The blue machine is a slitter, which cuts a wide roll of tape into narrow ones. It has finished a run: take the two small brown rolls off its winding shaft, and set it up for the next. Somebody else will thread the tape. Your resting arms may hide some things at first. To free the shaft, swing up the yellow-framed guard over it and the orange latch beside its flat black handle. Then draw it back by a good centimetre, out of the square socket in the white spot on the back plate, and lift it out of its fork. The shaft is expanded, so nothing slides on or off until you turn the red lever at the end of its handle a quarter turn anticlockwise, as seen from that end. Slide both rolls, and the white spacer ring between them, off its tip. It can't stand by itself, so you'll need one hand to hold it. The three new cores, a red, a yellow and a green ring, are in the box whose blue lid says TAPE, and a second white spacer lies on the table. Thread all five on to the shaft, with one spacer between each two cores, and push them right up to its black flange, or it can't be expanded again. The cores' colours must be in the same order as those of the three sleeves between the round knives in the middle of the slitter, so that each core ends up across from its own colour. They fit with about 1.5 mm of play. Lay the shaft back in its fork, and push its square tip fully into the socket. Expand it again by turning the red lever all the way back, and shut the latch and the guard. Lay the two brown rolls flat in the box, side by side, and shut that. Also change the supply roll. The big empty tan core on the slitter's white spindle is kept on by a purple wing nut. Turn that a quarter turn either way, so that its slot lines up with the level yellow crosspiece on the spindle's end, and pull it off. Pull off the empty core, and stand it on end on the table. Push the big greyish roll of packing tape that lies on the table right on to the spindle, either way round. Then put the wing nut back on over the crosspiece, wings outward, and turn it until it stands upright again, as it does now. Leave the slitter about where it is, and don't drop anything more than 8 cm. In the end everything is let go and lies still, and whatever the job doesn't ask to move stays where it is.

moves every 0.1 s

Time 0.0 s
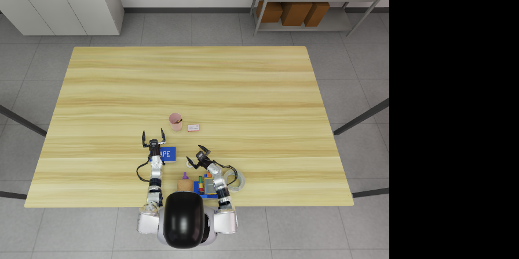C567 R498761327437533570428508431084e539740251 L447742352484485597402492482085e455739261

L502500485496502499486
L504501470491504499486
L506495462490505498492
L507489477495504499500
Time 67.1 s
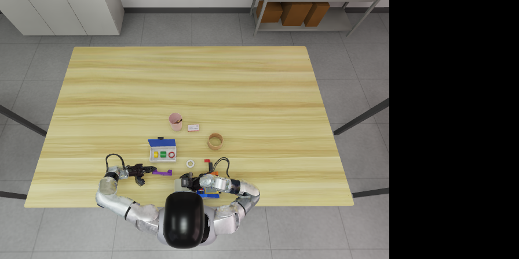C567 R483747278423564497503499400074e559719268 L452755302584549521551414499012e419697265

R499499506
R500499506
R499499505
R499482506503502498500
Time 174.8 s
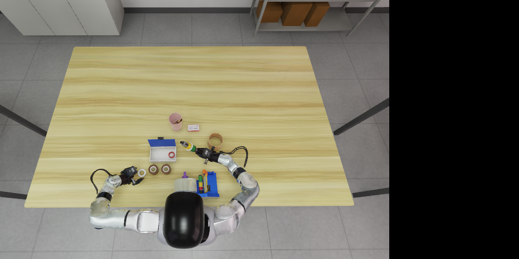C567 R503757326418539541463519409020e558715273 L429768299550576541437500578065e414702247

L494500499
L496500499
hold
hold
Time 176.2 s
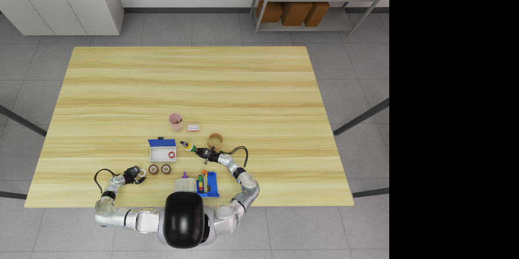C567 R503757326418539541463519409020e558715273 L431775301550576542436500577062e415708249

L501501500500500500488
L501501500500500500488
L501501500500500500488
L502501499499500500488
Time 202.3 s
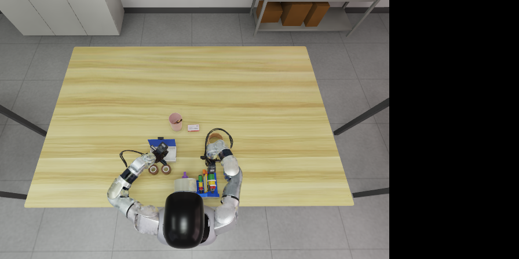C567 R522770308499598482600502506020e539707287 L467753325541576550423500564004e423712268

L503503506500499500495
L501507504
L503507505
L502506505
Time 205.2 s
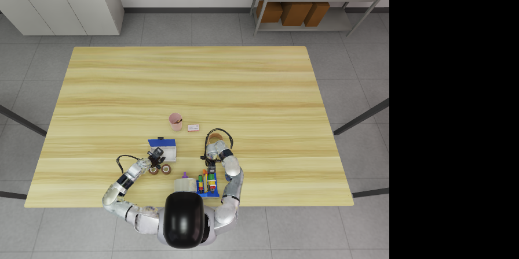C567 R522770308500599483600501506020e540706287 L459758318539577550423499563031e419710260

R501501494 L482495475500501499510
R501502494 L483494475501501498520
R501502493 L481494474501502498519
R501502493 L482494477501501498511
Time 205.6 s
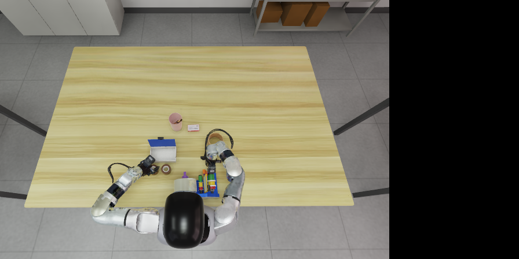C567 R522770308500599484600501505020e542706286 L450757309539578549423498564054e414702250

R501502492 L487496482502502498516
R501502492 L488501484501501498515
R500502492 L487504485501501499508
R501502493 L490503490
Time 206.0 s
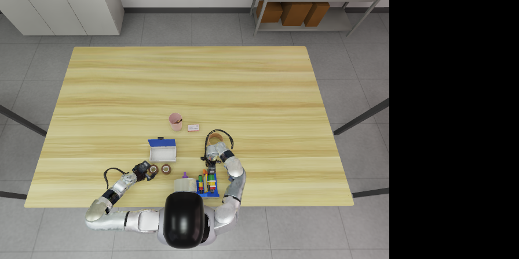C567 R522770307500599484600501504020e543706286 L446757303542576549424500565069e413696245

R501502493 L493506496
R500501493497500500490 L496510499
R500501493497500500490 L496513499
R500502493497499501490 L495514497497499502500
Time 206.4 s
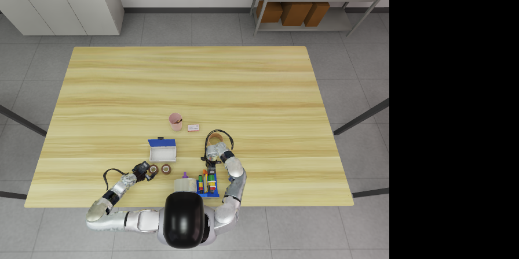C567 R522770307501599483600500504020e543707286 L446759303543575551424499565069e413698245

R500501495 L495514497497499502500
R500501497 L495514496
L495514496
L495511496
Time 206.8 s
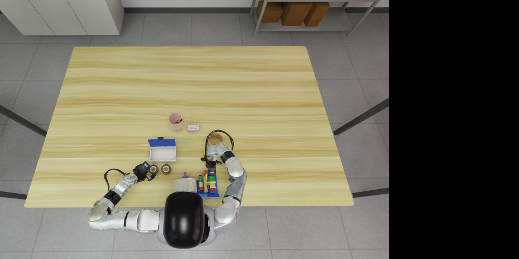C567 R522770306500598482600501504020e543707285 L446762304542575551424499565069e413700245

L495508496
L495506496
L496505496
L496504496
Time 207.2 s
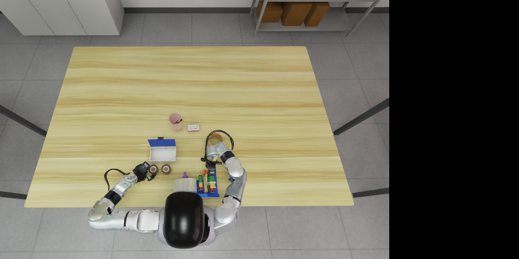C567 R522770306499598482600502505020e543707285 L446762304542575551424499565069e413701245

L496505495
L497504496
L498503498
L499501499
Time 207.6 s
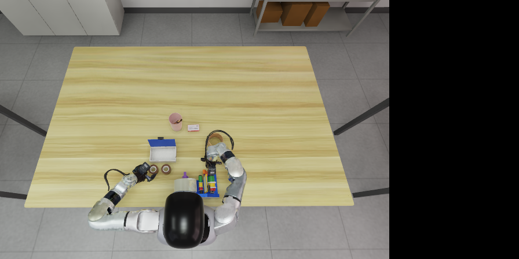C567 R522770306499598482600502505020e544707285 L445763303541576550423499564069e413701245

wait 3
R500500499 L501505501
R500500498 L503510503
R501500497 L503513504
R501500497 L503513505
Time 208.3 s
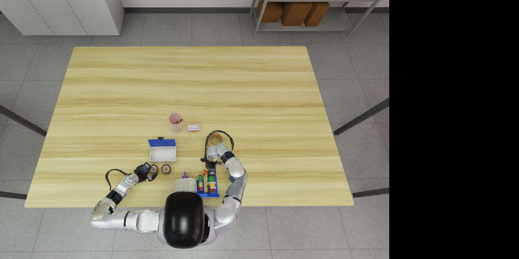C567 R522770305499598482600502505020e544707285 L446766304541576550423500564069e414705246

R501500496 L503514505
R502500496 L504514506
R502500497 L502509504500500500494
L500504502500500500494
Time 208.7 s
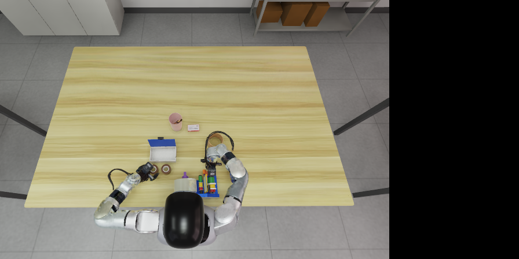C567 R522770304499598482600502505020e545707285 L447771305541577549423500564066e415709247

L500500501501500500488
L502499501501501500488
L502499501501501500488
L503499501501501499488
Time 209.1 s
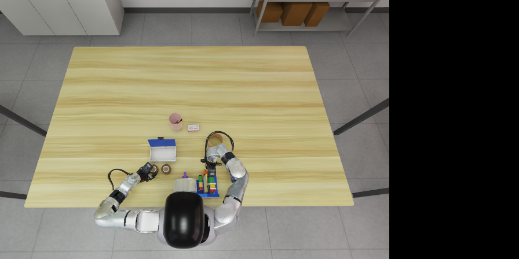C567 R522770304499598482600502505020e545707285 L447771305541577549423499564052e415709247

L502498501501500499488
L502498501501500500494
L501499501500500500494
L501484501500500500494
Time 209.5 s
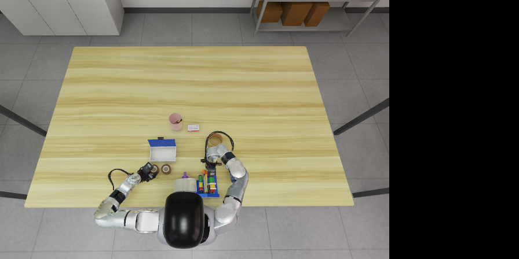C567 R522770304499598482600502505020e545707285 L447770305541577549424499565052e415708247

L501470501500500500504
L504468501
L514474509
L521478519
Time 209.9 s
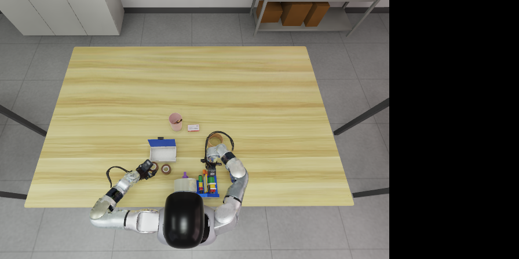C567 R522770304499598482600502505020e545707285 L449760307541576550424498565052e414703249

L521481521
L520488520498498500500
L522491521497498500500
L523492523497498500500
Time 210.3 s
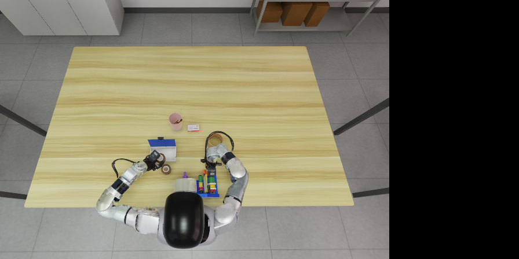C567 R522770304499598482600502505020e545707285 L459754317543575551424499565052e417708257

L519496522497497501500
L517498521498498501500
L515498519
L511498516
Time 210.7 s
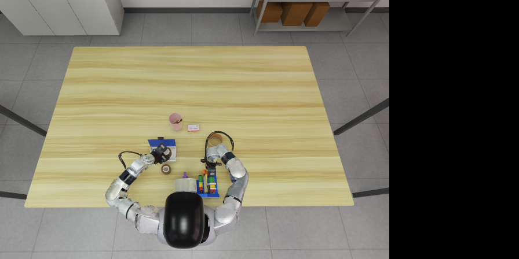C567 R522770304499598482600502505020e545707285 L466752324542576550424500565052e422711266

L506499510
L502504507
L501507505
L502507506
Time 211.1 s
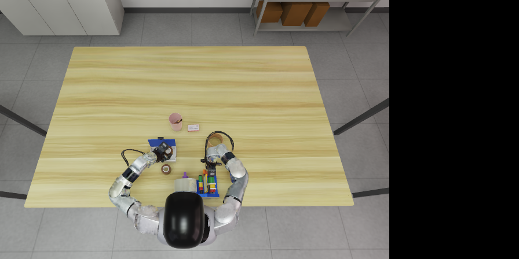C567 R522770304499598482600502505020e545707285 L467755326541577549423500564052e424712269

L502506506
L502507505
L502507504
L502507504
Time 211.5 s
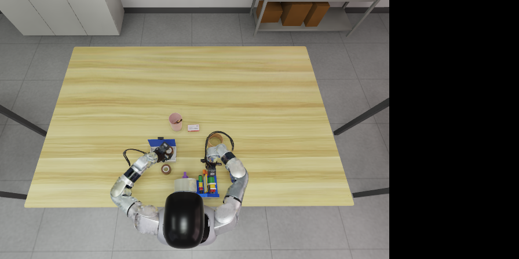C567 R522770304499598482600502505020e545707285 L468758327541577549423500564052e425714269

L502505504
L501502503
L501499502
L501498502
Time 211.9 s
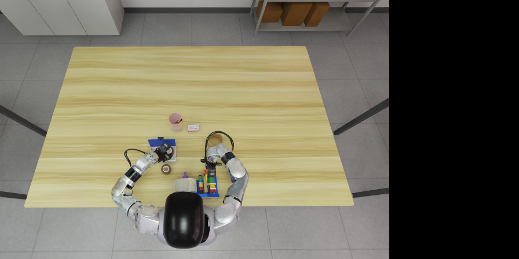C567 R522770304499598482600502505020e545707285 L468759327541577550423500564052e426715269

L501498502
L501498502
L501498502
L501498502
L501498501
L501498501
L501498501
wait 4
L500507499501500499500
L499514498502500498500
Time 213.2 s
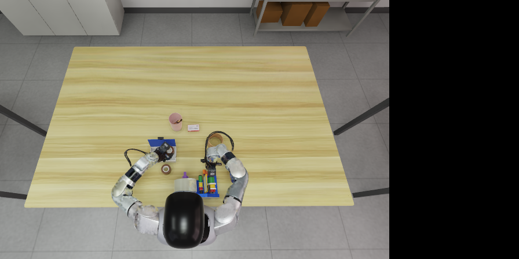C567 R522770304499598482600502505020e545707285 L469759327542575551423499564052e426715269

L498519498
R501500499 L497520499
L498520500
L497521499
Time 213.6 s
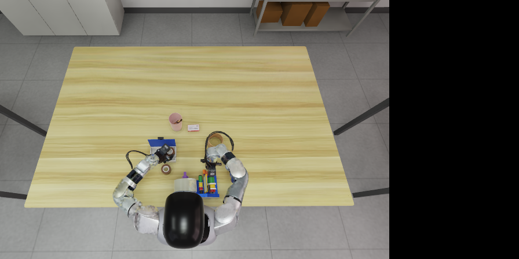C567 R522770304499598482600502505020e545707285 L469765328543574552423499564052e427718268

R501500498499501499514 L497516498499500501514
R501500498499501499513 L497509497499500501505
R500499500500502500510 L497506497
R495495506502502502500 L498506496
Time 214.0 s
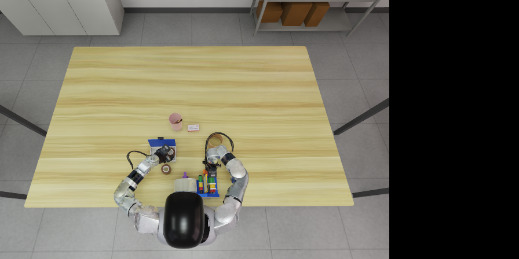C567 R523772302502598479600499506031e546708284 L469767328543574553423499564057e427719268

R496496506502501502500 L498506496
R497497505 L497506496
R498498503 L498504497
R499485505 L498491498
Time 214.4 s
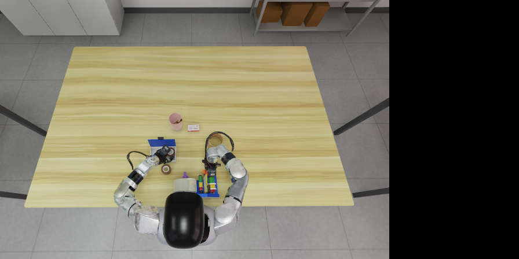C567 R523770304500598481600501505032e546706284 L468768327542575552423499564057e427719267

R499472507 L498478499
R497463499501502503490 L499473489
R495463489500504505490 L499475480
R493469485500503506494 L499481477
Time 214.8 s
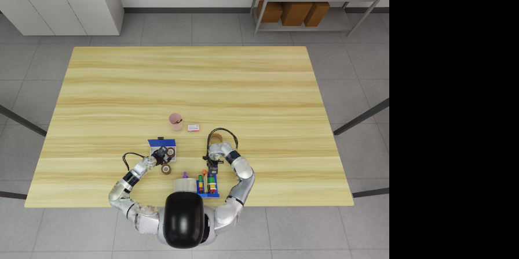C567 R523758304497599483600503501022e551700283 L465761323541575552423498564057e423715264

R483470483500503508486 L499485472499501499508
R480469483501505509487 L496487467499501499508
R479471483502505509493 L495489466499501499505
R472484486502505510491 L497490466500502498506
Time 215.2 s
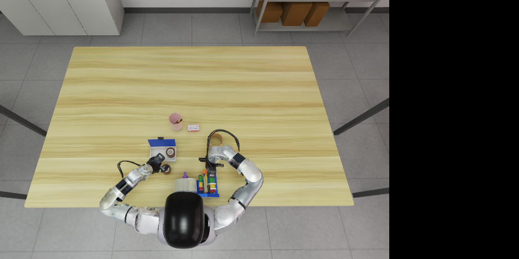C567 R517748299487598486599512496004e557694280 L462758311540577550423499564065e417710256

R466495488502506510492e501496499 L498492465501502498506
R469500493502506509500e498499501 L498494470
R485515496500508505500 L505508486
R496529499499510503500 L508524500
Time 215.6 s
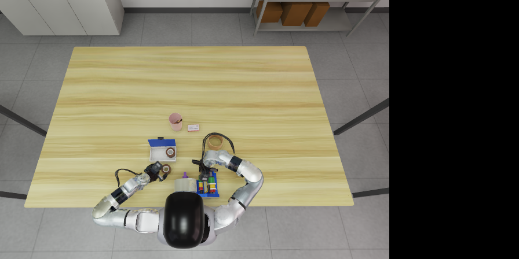C567 R508750296476596487597522488000e557695280 L462759303542576550424500564069e414706249

R509524501498512501500 L504523503
R517511502499512500500 L497514500
R525502502498512500500 L497503499
R531502500497512499500
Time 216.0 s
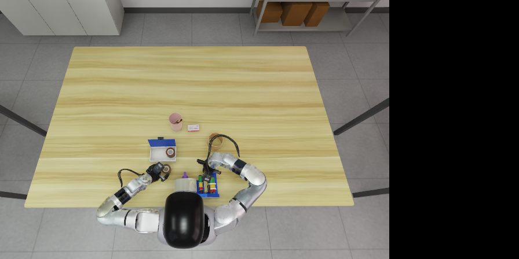C567 R514753297474596490594523473000e561696276 L462763303542575551424499564069e416711249

R530504499496512500500
R527506499497511501500
R518506500498507501500
R514510500498507501500
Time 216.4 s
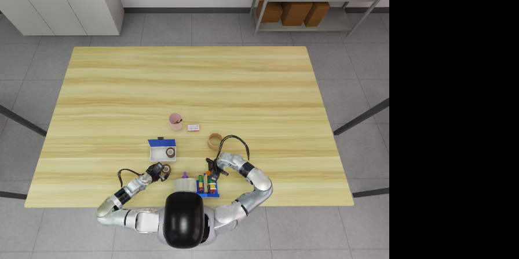C567 R522754297471595490590523462000e565695272 L462763303542576551424499565069e416711249

R512513500498507500500
R515515500498508499500
R512511500499505499500
R509511500499504499500
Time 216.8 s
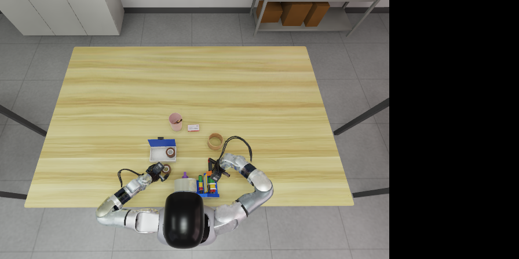C567 R524758297469595491586524455000e566697270 L462763303542576551424499565069e416711249

R506511499499504499500
R506512499499505499500
R505512499499505499500
R504512499498504499500
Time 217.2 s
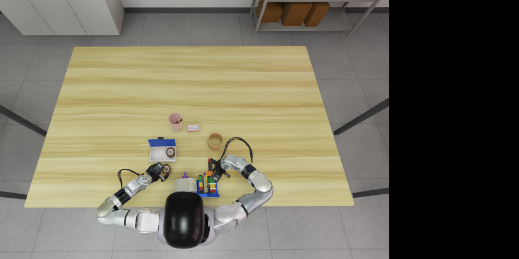C567 R525761297469595491584523451000e566698270 L462763303541576550424499564069e416711249

R504512499498504499500
R503509499
R503506499
R503504499
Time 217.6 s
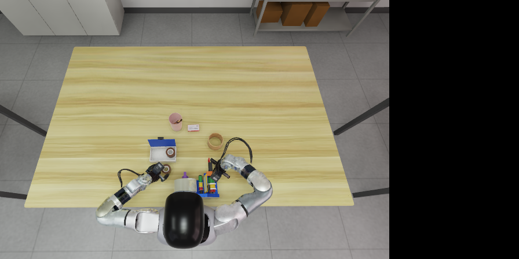C567 R525762297468594491583523448000e566698270 L462763303541576550424499564069e416711249

R503504498
R503504498
R503504498
R503504498
R503504498
R503504498
R503504498
R503504498
R503504498
R503504498
R500489499499500500500 L501504501
R497474500498500502500 L503508502
R494467500497500503500 L502509504
